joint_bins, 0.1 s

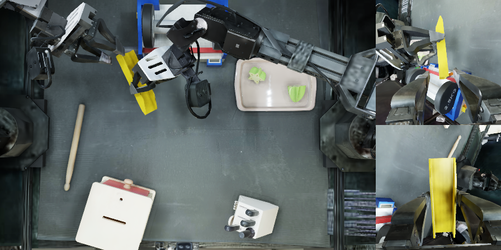R joints -25 24 -13 47 61 -167, 102 95 186, -43 57 -70, -40 57 72, 40. L joints 55 -11 30 -56 71 161, 160 146 225, -36 -72 -59, -20 68 -70, 39. Camera -1 1 854, 3 -1 -100, 1 -100 1

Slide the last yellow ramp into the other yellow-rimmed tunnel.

128 128 128 128 128 128 115 126 129 128 127 126 128 168
